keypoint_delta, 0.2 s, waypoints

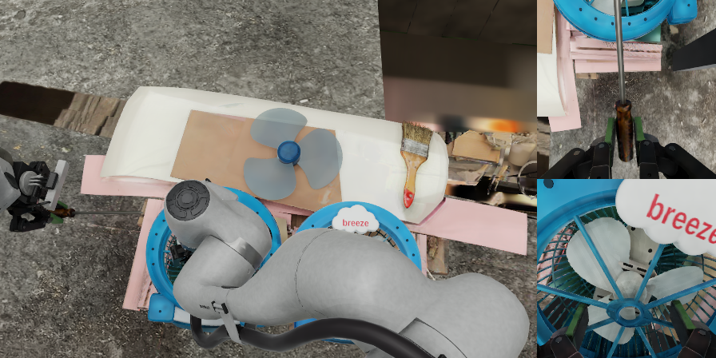R -116 1123 316, 1 100 3, 94 -2 34, 85. L -397 977 356, 30 95 -3, -12 0 -99, 19. Camera 1261, 0 92 40, 100 0 0

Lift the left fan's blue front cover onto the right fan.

R500500500537499513463501487 L500500500502500519498500481
